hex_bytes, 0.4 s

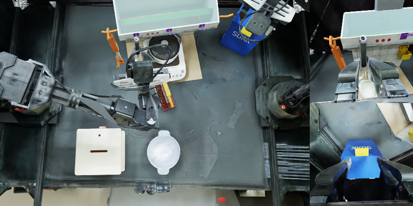R 313 657 390, -4 100 -4, -86 -1 51, 55. L -48 614 277, -14 13 98, 99 3 14, 9. Camera 870, 0 98 20, 100 0 0

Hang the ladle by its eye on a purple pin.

80080080080080080020B7D37FE8758217E583BFFF
